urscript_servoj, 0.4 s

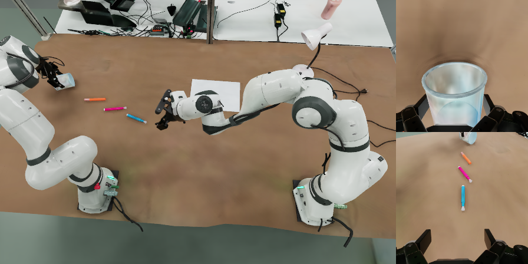R joints 35 44 35 -95 -68 167 45, 300 230 170, 22 62 -75, 94 -33 0, 88. L joints 40 41 -7 -94 -11 130 -69, 577 875 43, 8 -22 -97, 93 37 0, 88. Camera -224 12 1169, 41 3 -91, 5 -100 -1
servoj([0.6133, 0.7763, 0.6029, -1.6559, -1.1812, 2.9137, 0.7862]) # right
rq_move(1) # right
servoj([0.6967, 0.7083, -0.1238, -1.6473, -0.1966, 2.2632, -1.1979]) # left
rq_move(0) # left

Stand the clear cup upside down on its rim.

rq_move(0) # right
servoj([0.2414, 0.6729, 0.2027, -1.7621, 0.2721, 2.3961, -1.7366]) # left
